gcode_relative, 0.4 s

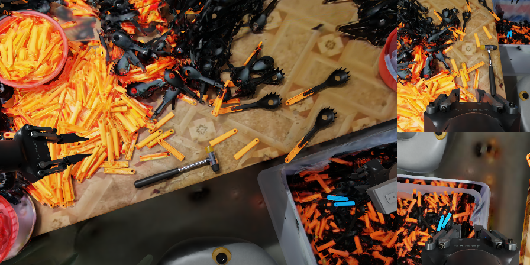R 414 -294 9, -1 -1 -100, 92 40 -1, 23. L 471 299 172, 20 -54 -82, -94 -34 0, 29. Camera 407 82 736, 17 0 -99, 1 -100 0

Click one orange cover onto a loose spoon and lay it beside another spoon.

T1 G91 G1 X24.6 Y76.0 Z57.5 A0.1 B0.1 C5.8 S21.6
T2 G91 G1 X0.0 Y0.0 Z0.0 A0.0 B0.0 C0.0 S30.4
